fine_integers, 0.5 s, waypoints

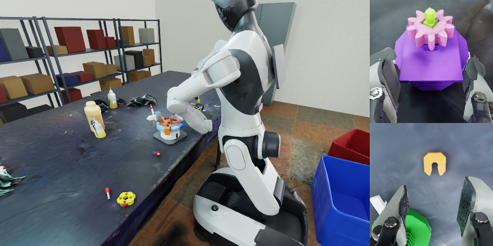R 518 -448 58, 24 -8 -97, -32 -95 0, 52. L 299 -155 44, 54 -80 -25, -83 -56 0, 65. Camera -279 985 684, 46 -75 -47, -85 -53 0
51813,-44803,5777,30314,-4919,3962,5200,29905,-15470,4357,18704,-9913,14432,6497

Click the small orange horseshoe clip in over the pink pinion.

52841,-45363,1345,30322,-4951,3991,5114,29916,-15481,4377,18692,-9902,14421,2388
